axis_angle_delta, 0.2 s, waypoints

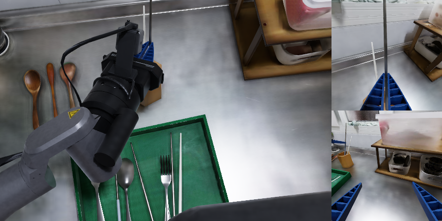R 246 -409 204, 90 37 -25, 38 -93 -1, 101. L 504 22 178, 83 -41 -38, -41 -91 9, 5. Camera 140 28 841, 31 -4 -95, -12 -99 0

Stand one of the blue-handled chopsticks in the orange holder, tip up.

left position: -0.8 0.3 -1.5; rotation: -0.45 -0.86 0.23 2.3; gripper: 0.0
